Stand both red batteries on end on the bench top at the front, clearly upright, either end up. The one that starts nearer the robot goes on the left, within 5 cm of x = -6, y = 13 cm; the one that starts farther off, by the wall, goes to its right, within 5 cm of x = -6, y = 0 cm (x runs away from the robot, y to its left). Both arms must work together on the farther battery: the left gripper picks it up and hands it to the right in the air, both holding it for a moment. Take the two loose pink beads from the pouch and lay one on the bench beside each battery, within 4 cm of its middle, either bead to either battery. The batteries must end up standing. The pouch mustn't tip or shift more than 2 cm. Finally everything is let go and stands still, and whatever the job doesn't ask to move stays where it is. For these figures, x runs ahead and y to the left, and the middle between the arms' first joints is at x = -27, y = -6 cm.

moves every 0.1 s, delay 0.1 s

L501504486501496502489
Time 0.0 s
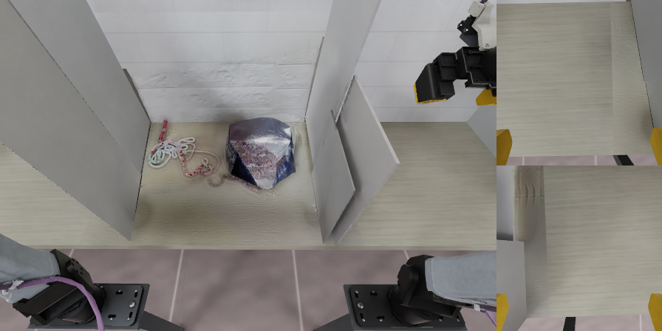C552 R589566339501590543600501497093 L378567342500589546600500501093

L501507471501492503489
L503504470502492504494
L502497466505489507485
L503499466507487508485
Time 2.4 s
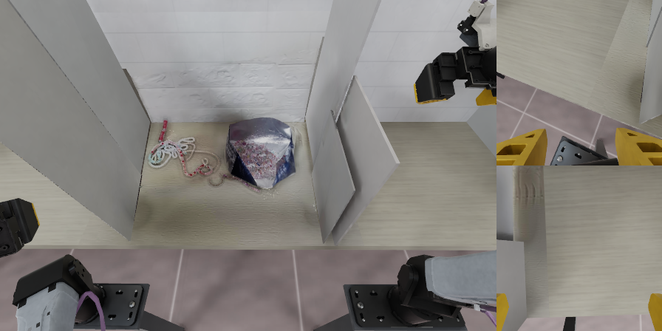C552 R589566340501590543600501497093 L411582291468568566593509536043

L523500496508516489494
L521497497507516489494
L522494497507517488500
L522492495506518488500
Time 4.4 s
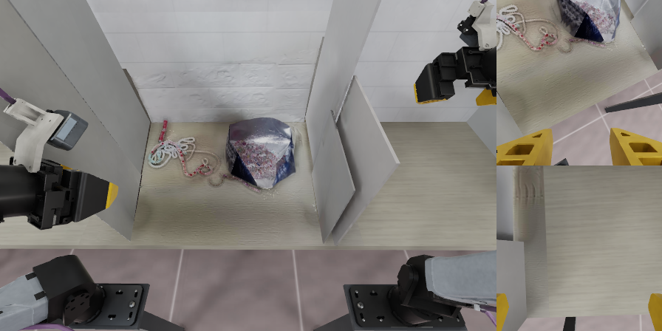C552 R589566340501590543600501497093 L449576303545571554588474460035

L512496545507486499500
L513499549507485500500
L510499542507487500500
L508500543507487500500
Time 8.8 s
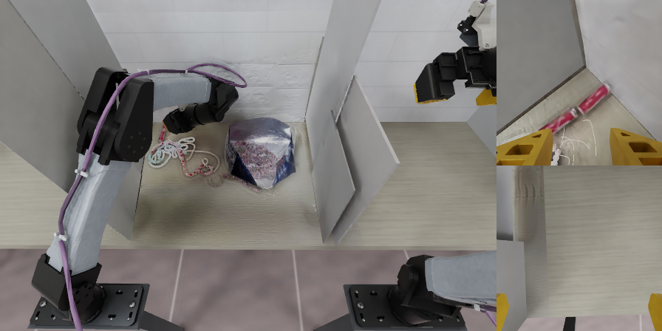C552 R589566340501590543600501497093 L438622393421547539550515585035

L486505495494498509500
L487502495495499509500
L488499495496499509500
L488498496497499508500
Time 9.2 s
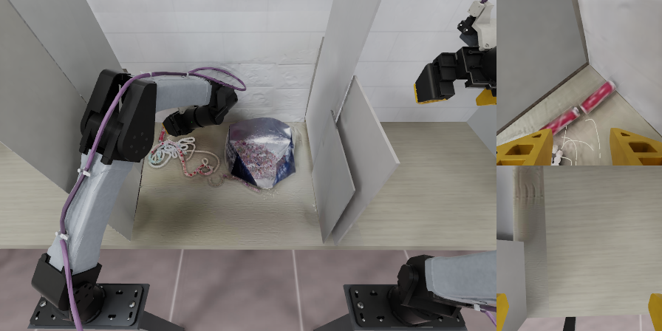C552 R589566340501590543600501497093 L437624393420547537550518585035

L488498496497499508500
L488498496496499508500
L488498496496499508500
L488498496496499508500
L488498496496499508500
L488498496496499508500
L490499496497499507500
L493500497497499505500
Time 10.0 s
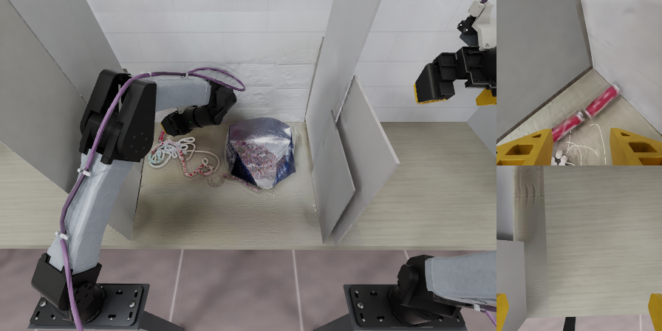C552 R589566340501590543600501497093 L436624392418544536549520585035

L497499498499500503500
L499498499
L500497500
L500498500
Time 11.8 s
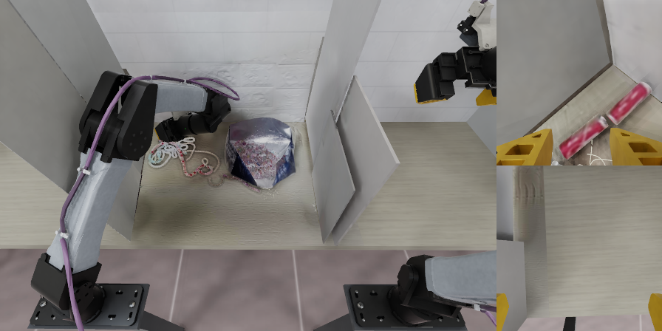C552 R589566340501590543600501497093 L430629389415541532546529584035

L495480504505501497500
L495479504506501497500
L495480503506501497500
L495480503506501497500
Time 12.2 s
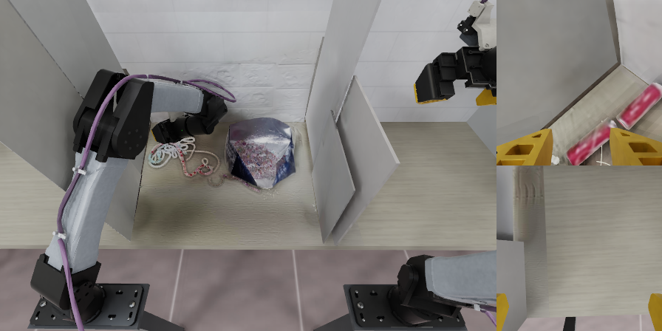C552 R589566340501590543600501497093 L428629388415541532546530584035

L495480503506501497500
L495480503506501497500
L495480503506501497500
L494480503506501497500
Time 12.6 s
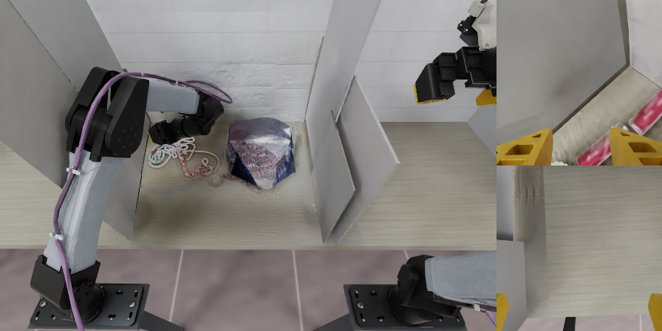C552 R589566340501590543600501497093 L425629387415541531546531584035

L495480503506501497500
L495480504508501497500
L495480506509501496500
L497480506509501496500
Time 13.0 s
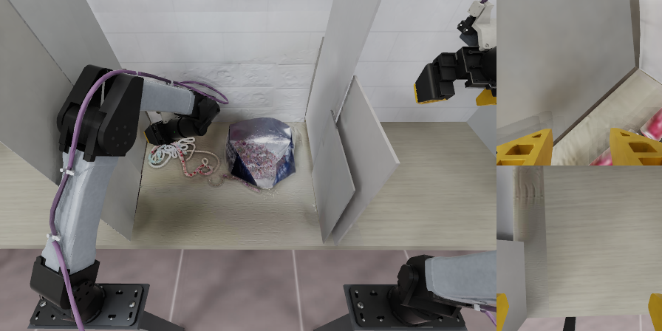C552 R589566340501590543600501497093 L423629386415541531546530584035

L499480507509501497500
L501483507507501497500
L502486505505501498500
L501489504504501498500
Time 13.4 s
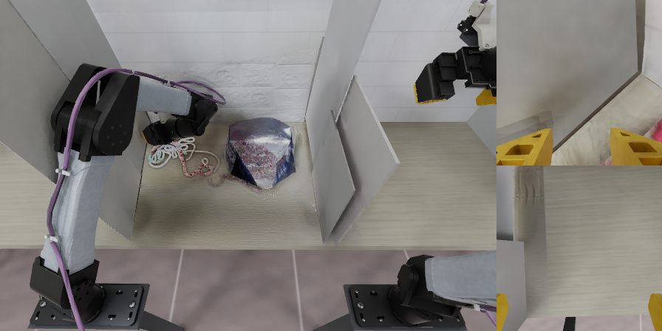C552 R589566340501590543600501497093 L422629387415541532546528584035

L501492504504501498500
L501495503503501499500
L501497503
L500500502501501499500
L500502502
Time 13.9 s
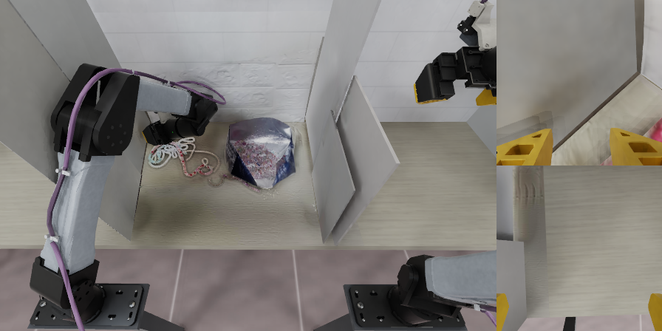C552 R589566340501590543600501497093 L422629387415541533546528584035

L500505501500501500500
L500508500499501500500
L500510500
L499513499498501501500
L499515499497501501500
L499515499497501501500
L499515499497501501500
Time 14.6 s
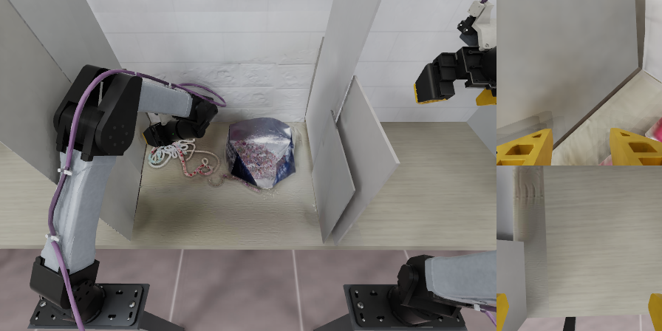C552 R589566340501590543600501497093 L422630387414540532546530584035

L500518498496501500500
L500521497495501499500
L500500500500500500500
L500500500500500500500
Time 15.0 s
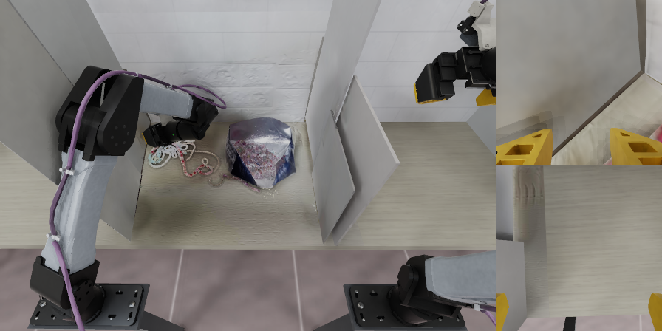C552 R589566340501590543600501497093 L421630387413537532545531584035

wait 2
L504509498497500494500
L507517496495500489500
L507517496495500489500
L507517497495500489500
L510516496495501490500
L514516496495502490500
L517516496495502490500
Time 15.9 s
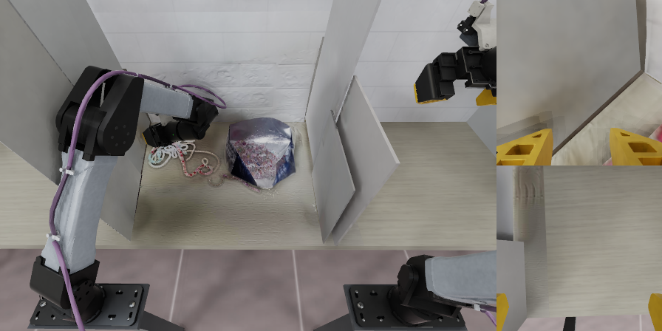C552 R589566340501590543600501497093 L421630387413538532545531584035

L520515496495503490500
L522516496495504490500
L523516495495504491500
L522516494495504491500
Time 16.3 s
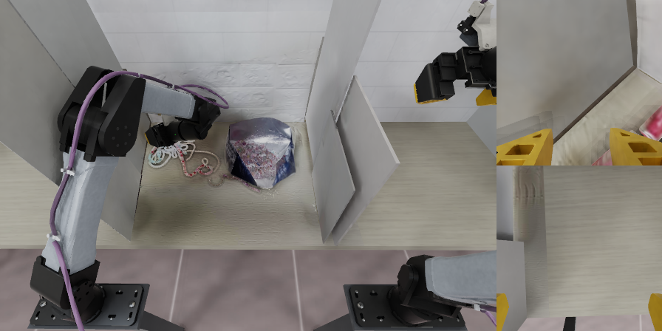C552 R589566340501590543600501497093 L424630387414539534547530583035

L521515494495504492500
L517514495496503492500
L513514495496502492500
L510514495496501493500
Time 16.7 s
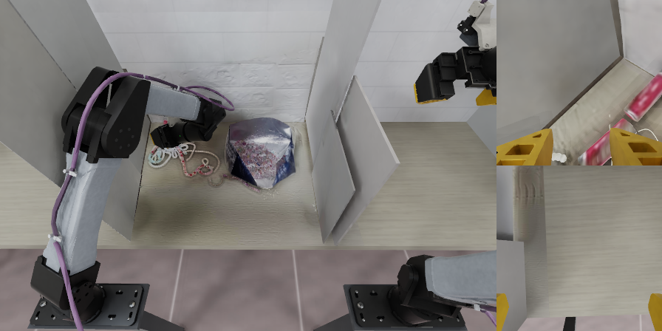C552 R589566340501590543600501497093 L428631386416540536550530581035

L508513496496501493500
L505506498498501498500
L502499499500501502500
L503492500502501501500
L504485501504501500500
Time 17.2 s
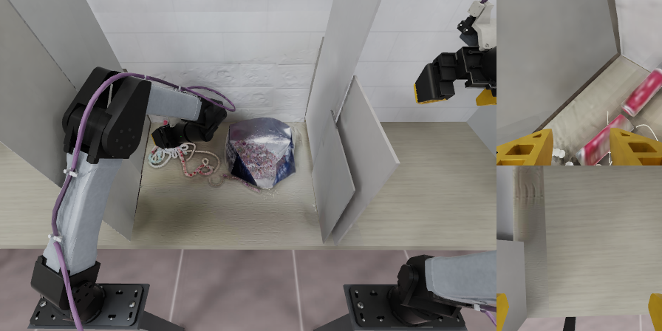C552 R589566340501590543600501497093 L428631386416541537550530581035

L505479502505501499500
L506473503507502498500
L509473502507502497500
L512474502506503497500
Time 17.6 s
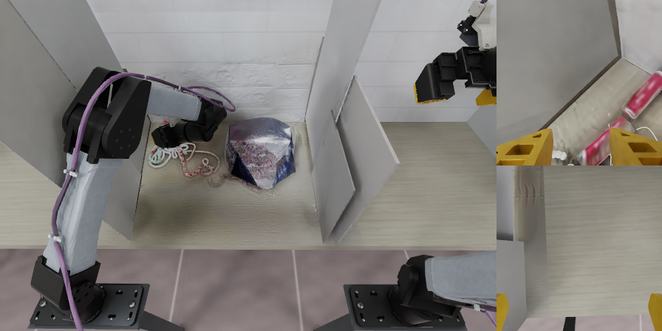C552 R589566340501590543600501497093 L428630387416540537550530581035

L515476501506503497500
L516479501505504498500
L512479501505503498500
L509479502505502497500
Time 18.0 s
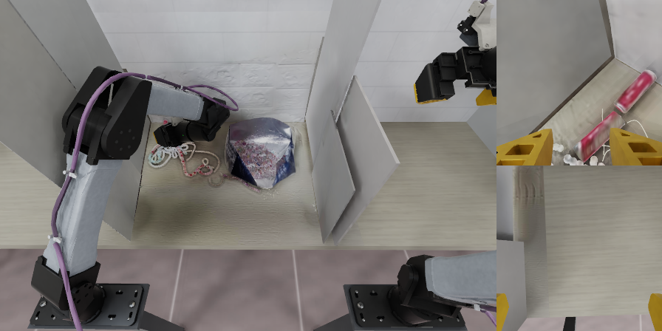C552 R589566340501590543600501497093 L431629386417540539552529580035

L506480502505501497500
L505480502505501497500
L505480502505501497500
L505480502505501497500
L505480502505501497500
L505480502505501497500
L505482502505501498500
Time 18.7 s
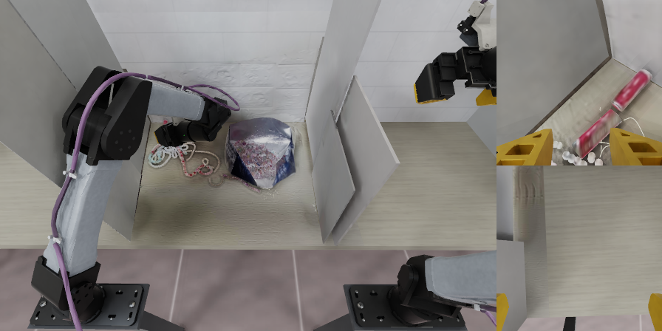C552 R589566340501590543600501497093 L432628387417540540552528580035

L504488501503501498500
L502496500
hold
L501502499
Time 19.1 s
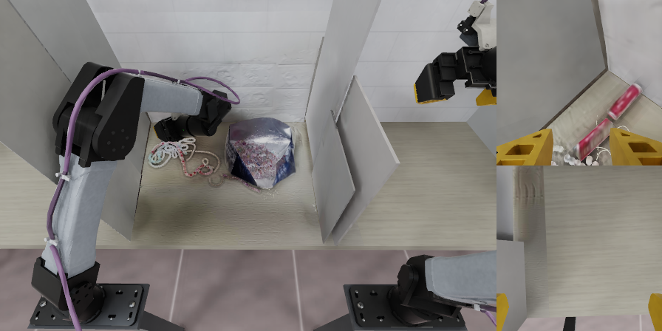C552 R589566340501590543600501497093 L433623387418540542553524581035

L501502499
L501502499
L501502499
L501502499
L500502499
L500502499
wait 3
L497501501
L494501501500499500500
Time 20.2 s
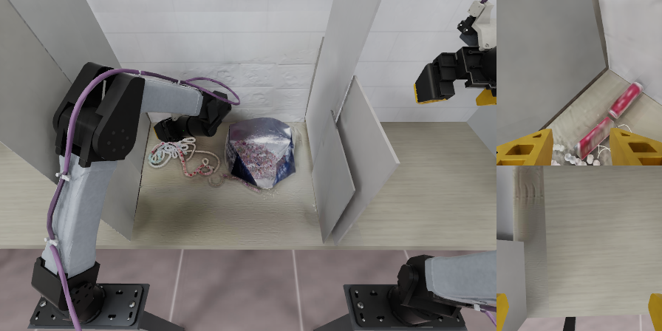C552 R589566340501590543600501497093 L432624387418540542553525581035

L494500502
L494499504501498499500
L491498504
L491498504501497499500
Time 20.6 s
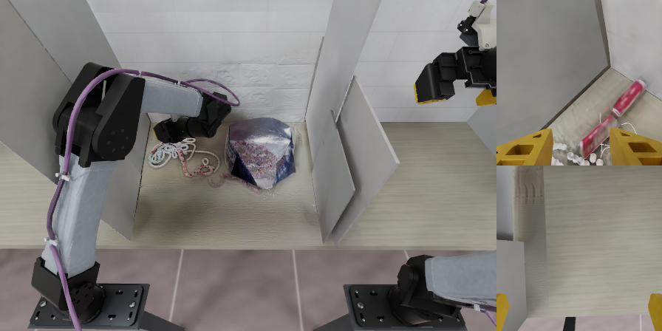C552 R589566340501590543600501497093 L432624386418540541553526581035

L489498505500497498500
L488498505500497498500
L490498505500497498500
L490498505500497498500
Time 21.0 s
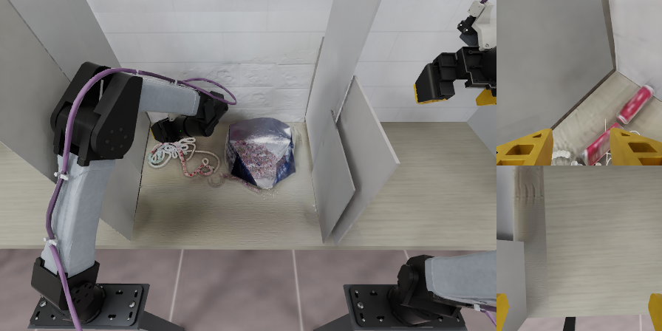C552 R589566340501590543600501497093 L430624387417540540551526582035

L490498505500497498500
L491498505500498498500
L490498505500497498500
L490498505500497497500
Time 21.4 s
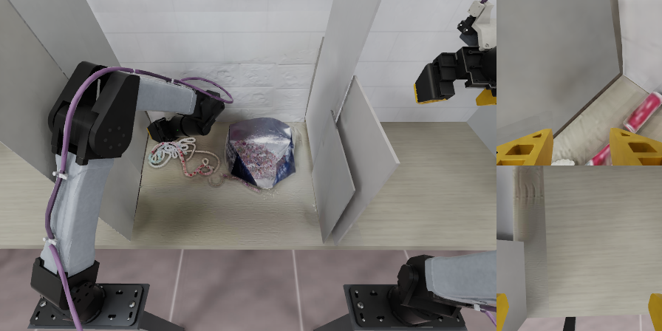C552 R589566340501590543600501497093 L427624387416540538550526583035

L491498505500498497500
L491498504499498497500
L490498504499497496500
L489498504498497496500
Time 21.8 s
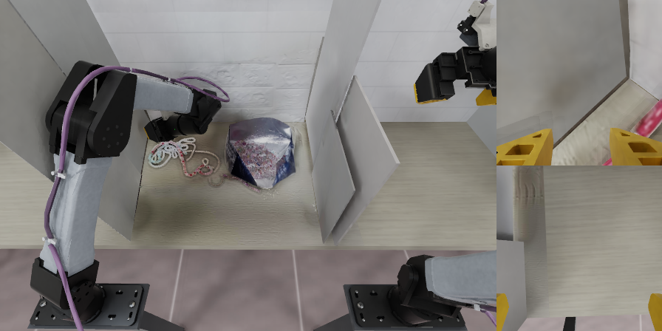C552 R589566340501590543600501497093 L425624387416540536548526584035

L489498503498497496500
L492496503498498496500
L496496504499499497500
L498498504
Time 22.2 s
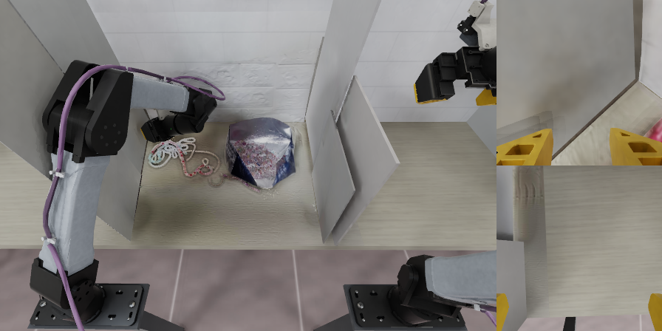C552 R589566340501590543600501497093 L422625387416542534547527584035

L498501503498499498500
L498504503497499498500
L498506503497499499500
L497509502496499499500
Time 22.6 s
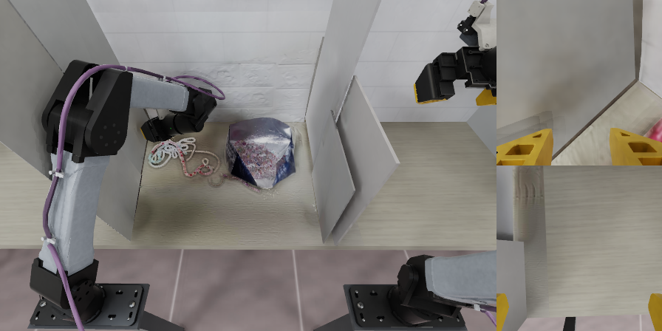C552 R589566340501590543600501497093 L422625387416542533547527584035

L497513501496499499500
L497516501495499500500
L496518500494499500500
L496521500494499500500
L496524499493499501500
L496526499492499501500
L496529499492499501500
L496529498492499501500
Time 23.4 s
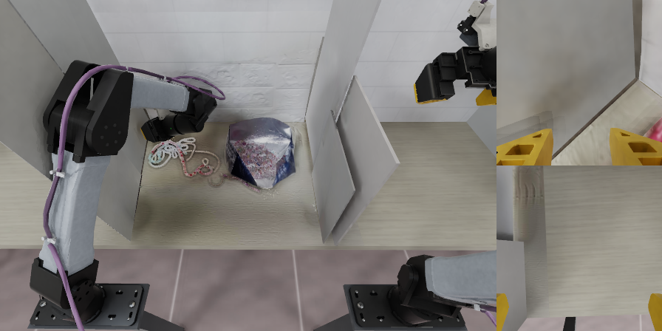C552 R589566340501590543600501497093 L422626387416542533547528584035

L496528498492499501500
L495528498492499501500
L495529498492499501500
L495530497491499501500
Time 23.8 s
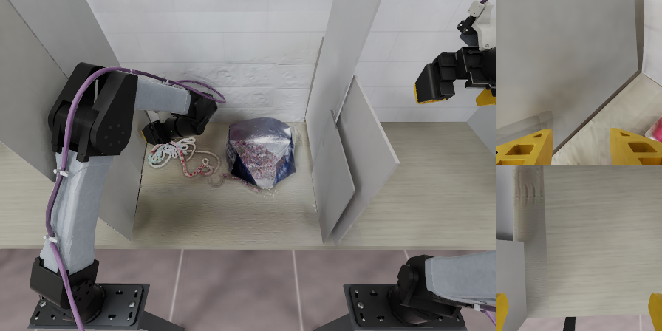C552 R589566340501590543600501497093 L422628386415542532547530583035

L495530497491499501500
L495527498492499501500
L496525498493499500500
L496525498493499500500
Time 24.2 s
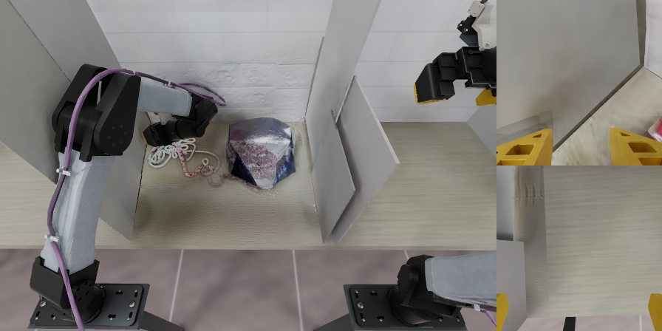C552 R589566340501590543600501497093 L422630386415542532546532583035

L496525498493499500500
L496525498493499500500
L496525498493499500500
L500500500500500500500
L500500500
hold
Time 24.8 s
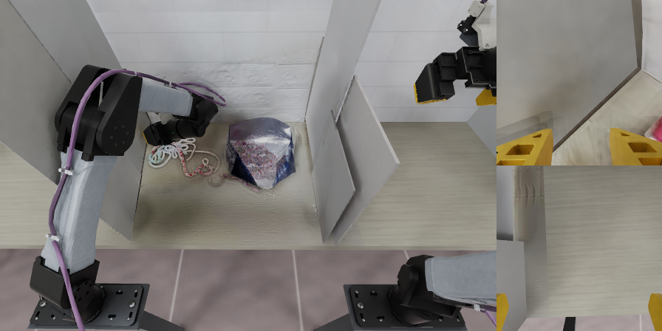C552 R589566340501590543600501497093 L422630387414541532546532583035

hold
L502506498498500496500
L504511497497500493500
L504511497497500493500
L504511497497500493500
L508510497497501494500
L511510497497502494500
L515510497497502494500
L517510496497503494500
L519510496497504494500
L520510496497504494500
L515510496497503494500
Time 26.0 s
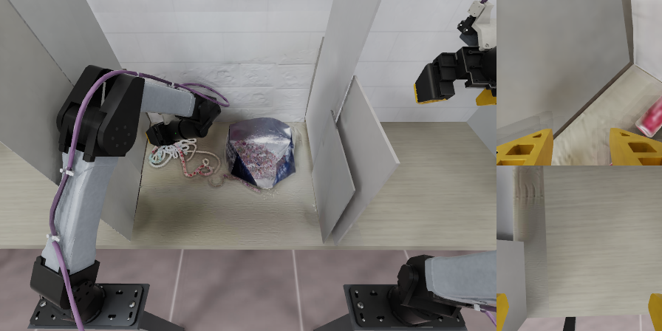C552 R589566340501590543600501497093 L425630387416542534548531582035

L511509496497502495500
L507509496497501495500
L506509496497501495500
L505505497498501498500
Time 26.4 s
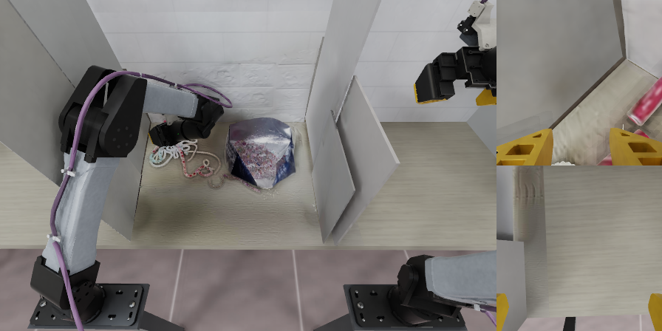C552 R589566340501590543600501497093 L427630387416542535549531581035

L503502498499501500500
L505494499501501499500
L506487500503501498500
L507480501504501497500
L508474502506501496500
L510474502506502496500
L512475501506503497500
L514479501505503498500
L514483500504503499500
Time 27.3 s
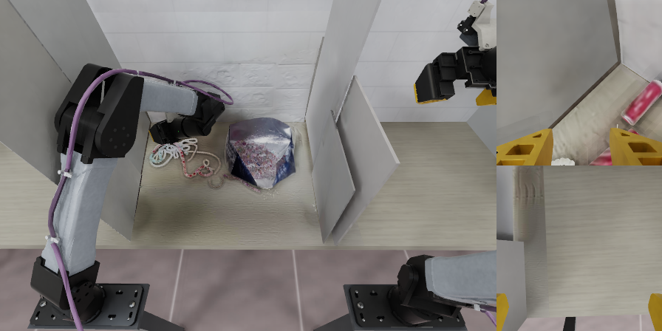C552 R589566340501590543600501497093 L428628387418543537551528581035

L511486500503503499500
L507486500503502499500
L504486500503501499500
L503486500503501499500
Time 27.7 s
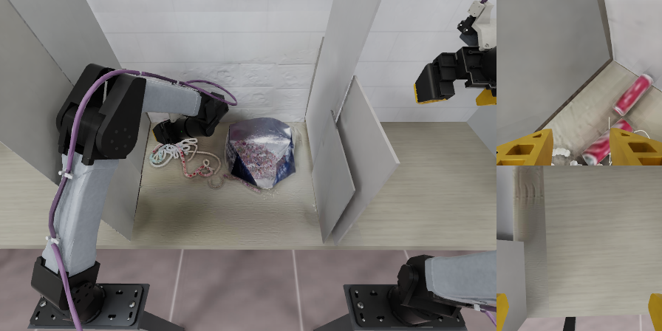C552 R589566340501590543600501497093 L431627387418543538553528580035

L503486500503501499500
L503485500503501499500
L503486500503501499500
L503485500503501499500
L503486500503501499500
L503486500503501499500
L503486500503501499500
L503486500504501499500
L503486500504501499500
L504487501503501499500
L504488502503501499500
L504489502503501499500
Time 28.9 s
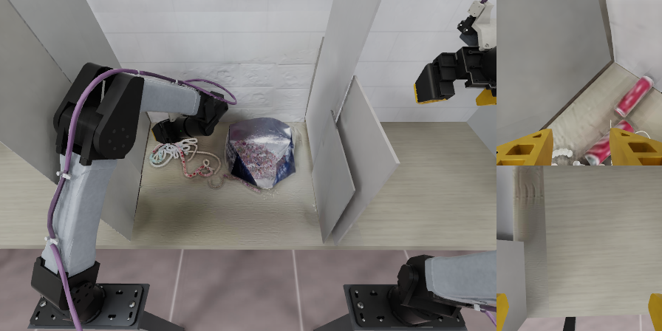C552 R589566340501590543600501497093 L430626387418543538553528580035

L504490501503501499500
L504489502503501499500
L504489502503500499500
L504490501503500499500
L504489502503500499500
L504489502503501499500
L504489502503501499500
L504489502503501499500
L504489502503500499500
L504489502503500499500
L501489502504500499500
L498490502504499499500
L497490502504498499500
L495490502504498499500
L493490501504497499500
L492490501504497499500
L490490501504496499500
L489490501504496500500
L490490501504496500500
L489490500504496500500
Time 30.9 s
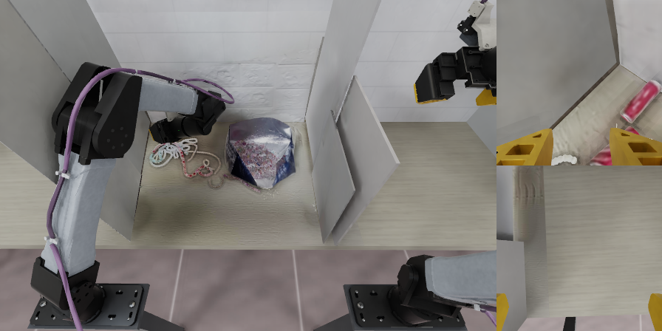C552 R589566340501590543600501497093 L428626387418543537551528581035

L489490500504495500500
L488490501504495500500
L487490501504495500500
L490490502505496500500
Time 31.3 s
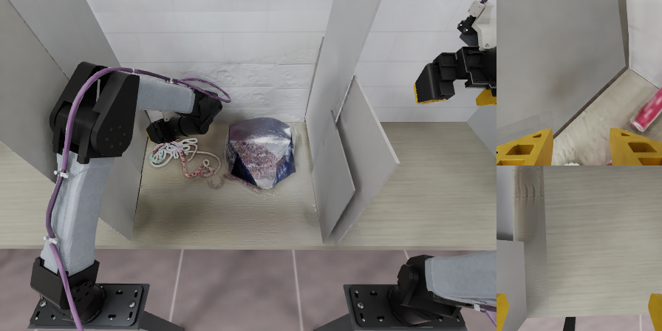C552 R589566340501590543600501497093 L426626386417543534549529582035

L493490502505497500500
L496490502505498500500
L497493502504498500500
L497495501503498501500
L497498501502498501500
L496501501
L496503501501498501500
L496506500
L496508500500498502500
L496511499499498502500
L496514499498498503500
L495516498498498503500
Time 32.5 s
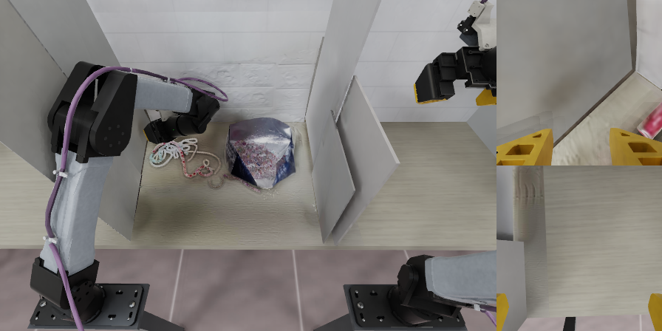C552 R589566340501590543600501497093 L424627386416543533548529583035

L496517498497498503500
L496516499498498503500
L496516498498498503500
L496515499498498503500
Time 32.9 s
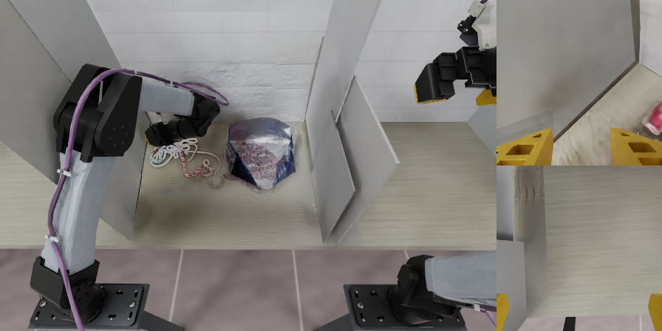C552 R589566340501590543600501497093 L424629385415543532547532582035

L496516499498498503500
L496518498497499503500
L495521497496499503500
L495524496495499502500
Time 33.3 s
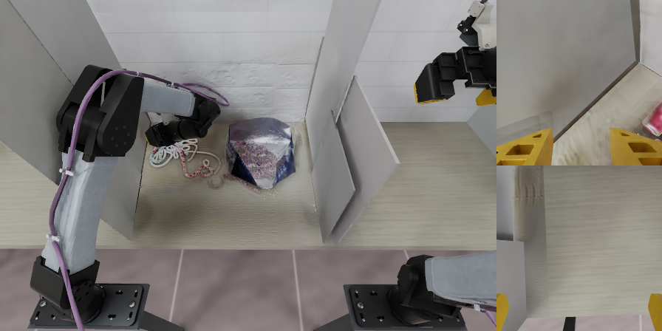C552 R589566340501590543600501497093 L424630386415542532546532583035

L495524496495499502500
L500500500500500500500
hold
hold
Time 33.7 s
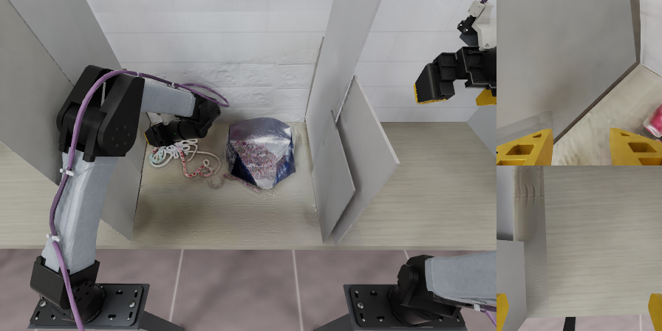C552 R589566340501590543600501497093 L424630386415541532546532583035

hold
L503508498498500496500
L506514496496499491500
L506514496496499491500
L505514497496499492500
L509513497497501493500
L514512496497502493500
L515512499498502493500
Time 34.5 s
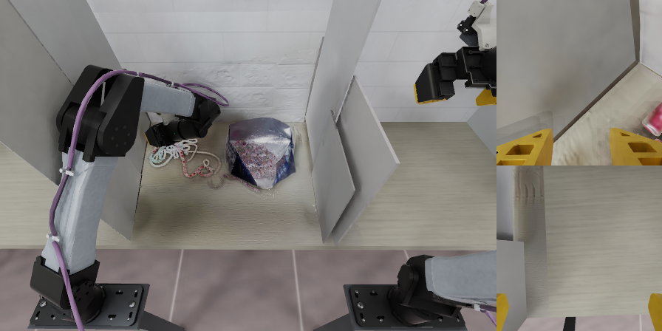C552 R589566340501590543600501497093 L424630386415542532547532583035

L515513502499502492500
L515513505501503492500
L514512508502503491500
L515512511503503491500
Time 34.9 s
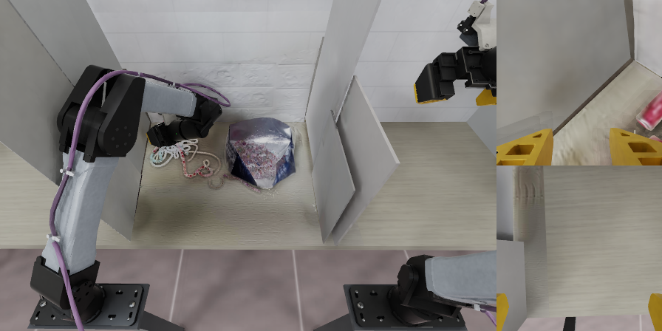C552 R589566340501590543600501497093 L425630386416543533548531582035

L513511511503503492500
L514511513503504491500
L515511514503504491500
L515511515503505491500
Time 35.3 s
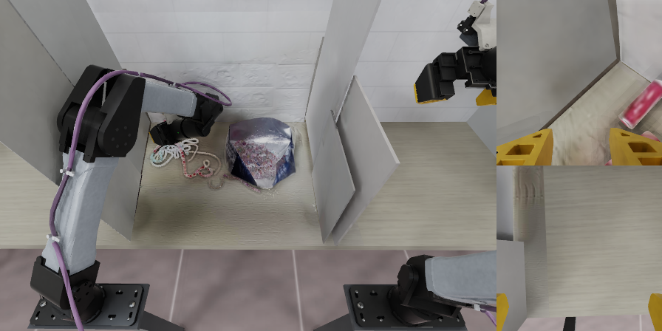C552 R589566340501590543600501497093 L427631389418544536550526582035

L515510515503505492500
L515510516504505492500
L515510516503505492500
L515509516503506492500
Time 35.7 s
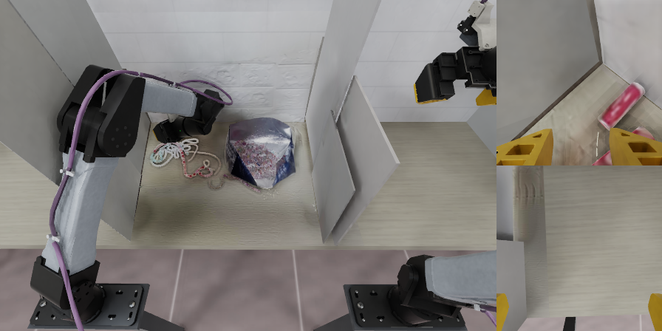C552 R589566340501590543600501497093 L429631392421546540554522582035

L515509516503506493500
L516508516503506492500
L515508515503506492500
L516508514503506493500
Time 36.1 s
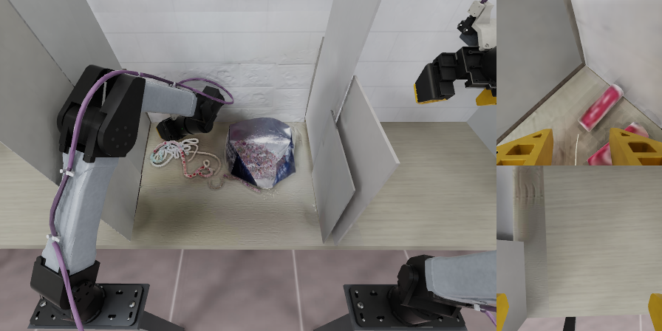C552 R589566340501590543600501497093 L431631396424547544557518580035

L517507513503506493500
L514507510502505494500
L512507507501504495500
L510507505501503496500
